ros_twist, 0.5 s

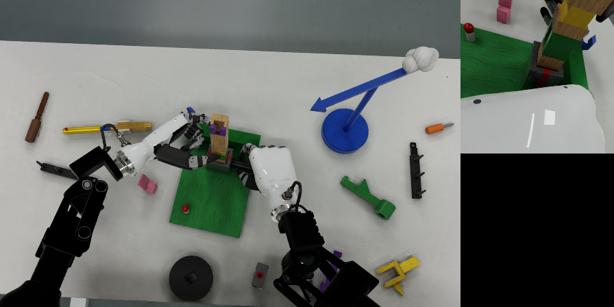R 460 6 24, 23 75 -62, 96 -7 27, 17, tips -42 133 182, -43 172 195, -48 131 147, -67 136 137, -87 143 129. L 467 47 125, -14 -99 6, 99 -15 -7, 39, tips 18 106 196, 16 177 200, 28 130 154, 49 134 148, 71 139 144. Camera 195 9 956, 30 2 -96, 6 -100 0

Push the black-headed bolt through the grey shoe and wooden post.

right_twist: {linear: {x: 0.000, y: 0.000, z: 0.000}, angular: {x: 0.00, y: 0.00, z: 0.00}}
right_gripper: {position: 0.000}
right_thumb: {thumb_x: 0.000, thumb_y: 0.000, thumb_z: 0.000}
right_index: {index_x: 0.000, index_y: 0.000, index_z: 0.000}
right_middle: {middle_x: 0.000, middle_y: 0.000, middle_z: 0.000}
right_ring: {ring_x: 0.000, ring_y: 0.000, ring_z: 0.000}
right_little: {little_x: 0.000, little_y: 0.000, little_z: 0.000}
left_twist: {linear: {x: 0.001, y: 0.009, z: -0.073}, angular: {x: 0.76, y: -0.17, z: -0.02}}
left_gripper: {position: 0.047}
left_thumb: {thumb_x: 0.000, thumb_y: 0.000, thumb_z: 0.000}
left_index: {index_x: 0.000, index_y: 0.000, index_z: 0.000}
left_middle: {middle_x: 0.000, middle_y: 0.000, middle_z: 0.000}
left_ring: {ring_x: 0.000, ring_y: 0.000, ring_z: 0.000}
left_little: {little_x: 0.000, little_y: 0.000, little_z: 0.000}
